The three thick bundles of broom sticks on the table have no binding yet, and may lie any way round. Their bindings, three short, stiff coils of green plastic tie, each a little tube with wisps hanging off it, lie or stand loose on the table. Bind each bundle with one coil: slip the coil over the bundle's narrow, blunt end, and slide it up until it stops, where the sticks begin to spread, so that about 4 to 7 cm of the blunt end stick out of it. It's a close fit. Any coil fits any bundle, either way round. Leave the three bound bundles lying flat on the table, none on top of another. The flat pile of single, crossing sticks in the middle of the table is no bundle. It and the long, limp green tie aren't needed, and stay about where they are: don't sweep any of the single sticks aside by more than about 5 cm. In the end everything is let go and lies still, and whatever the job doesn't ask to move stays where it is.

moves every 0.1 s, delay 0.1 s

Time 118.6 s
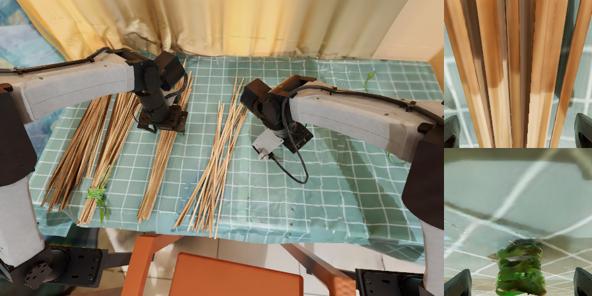C564 R547638328539588529440500580075 L456639330499600499599501485083

R502504499 L499503499
R501502500
hold
hold
hold
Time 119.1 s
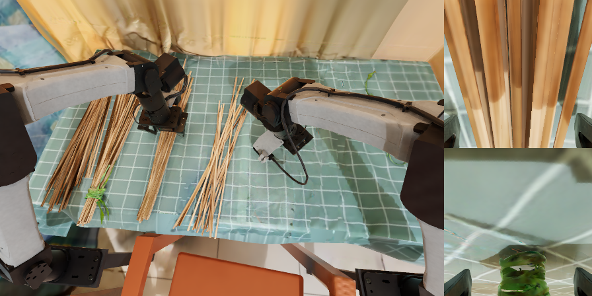C564 R547639328539588528440501580075 L456640330499600499599501485083

hold
R501500500500500500460 L500500499500500501460
R501500500500500500460 L500500499500500501460
R501500500500500500460 L499500500500500501460
R500499500500500500464 L499500499500500500460
R500499500501500500472 L499500499500500500460
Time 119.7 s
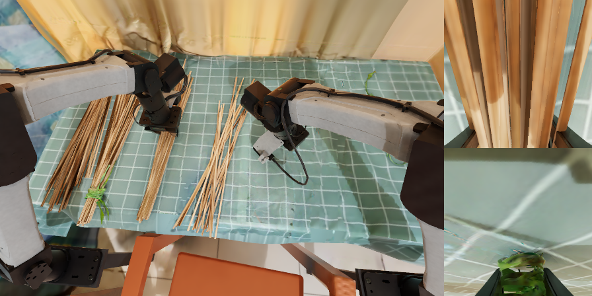C564 R547639328539588528440501580029 L456640330499600499599501485042

R501499500501500500472 L499500499500500500460
R501499500501500500472 L499500499500500500460
hold
hold
hold
